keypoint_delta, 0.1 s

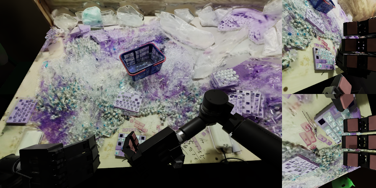R 8 569 72, -30 82 -48, -95 -22 23, 30, tips -22 93 159, -35 123 152, -39 142 127, -37 161 101. L -158 468 19, 74 42 -52, -66 35 -66, 31, tips -19 -100 155, -32 -131 149, -39 -149 123, -38 -168 97. Camera 619, 1 85 53, 100 -2 0

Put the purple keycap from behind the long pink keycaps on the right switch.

R506488500505501499495499502t499500500i501505505m501506505r501506504 L500500500503498503497502497t500500500i500500500m500500500r500500500
